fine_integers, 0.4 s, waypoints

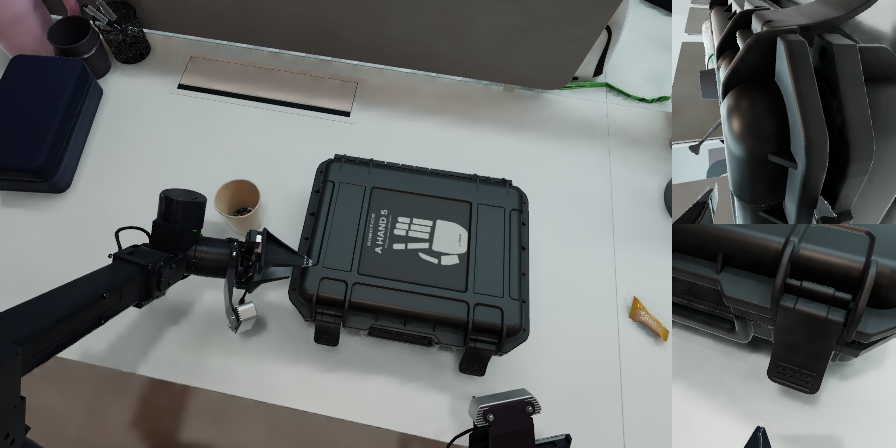R 228 -185 91, 76 29 -58, 36 -93 0, 0. L 372 99 110, 16 -94 -30, -8 29 -95, 48. Camera 146 -7 778, 42 8 -91, 19 -98 0
22847,-18507,9098,-26084,-4902,-13422,0,37172,9890,10971,-2488,24593,-18040,4820

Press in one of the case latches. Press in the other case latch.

22839,-18507,9080,-26079,-4892,-13431,0,36795,11581,12111,-1806,24247,-18521,4796
